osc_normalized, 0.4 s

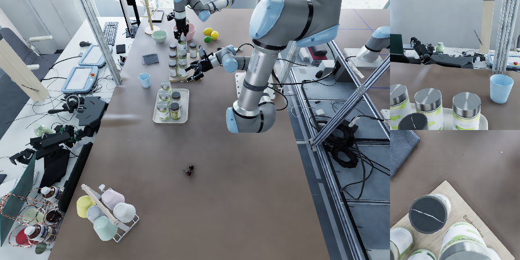R 525 -313 164, -1 -1 -100, -60 -80 1, 66. L 468 105 180, 89 20 -42, 22 -98 0, 88. Camera 363 1110 1018, 3 -57 -82, -100 -4 -1

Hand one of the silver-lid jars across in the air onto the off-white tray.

[0.001, 0.001, 0.126, -0.003, -0.003, -0.062, 0.43, 0.003, -0.003, 0.008, 0.000, 0.000, 0.000, -0.99]
